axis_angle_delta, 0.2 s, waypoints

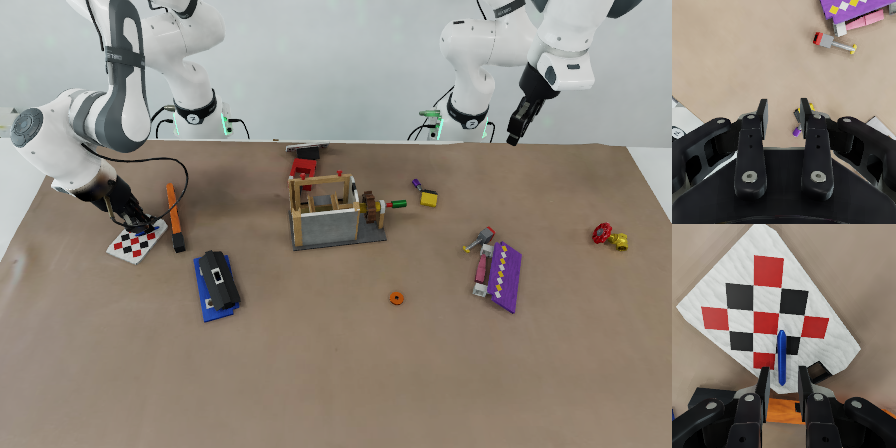R 459 -439 32, -12 24 -96, -89 -46 0, 25. L 386 370 252, 0 -1 -100, 76 -65 1, 33. Camera 1073 -34 853, -60 3 -80, 2 100 3

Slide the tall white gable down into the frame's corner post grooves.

right position: 0.0 0.1 -0.8; rotation: -0.79 0.61 -0.04 0.4; gripper: 2.4
left position: 0.0 0.0 0.0; rotation: -0.34 0.06 0.94 0.4; gripper: 3.3
